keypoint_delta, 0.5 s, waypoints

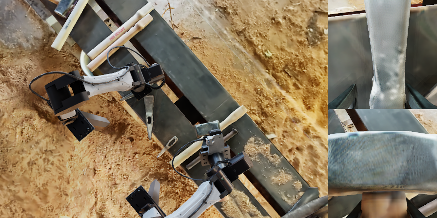R 163 1218 -13, -15 73 67, 98 0 21, 33. L -99 1343 192, -1 100 0, 57 0 -82, 47. Camera 1362, 0 100 8, 100 0 0

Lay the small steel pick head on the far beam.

R500500500532501507468500493 L500489500473501538528501461
